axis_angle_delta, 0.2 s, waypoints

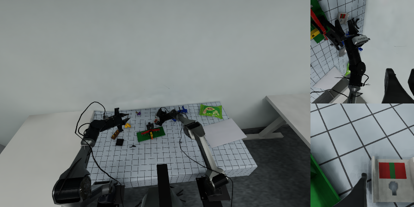R 526 -20 28, 30 58 -76, 89 -45 0, 73. L 359 186 336, 67 -53 -52, 66 11 74, 22. Camera -113 7 984, 66 -1 -75, -5 -100 -3

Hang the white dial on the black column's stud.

right position: 0.2 0.3 -0.7; rotation: -0.77 -0.30 0.56 0.6; gripper: 6.1
left position: 0.0 0.0 0.0; rotation: 0.25 0.69 -0.68 0.3; gripper: 2.3
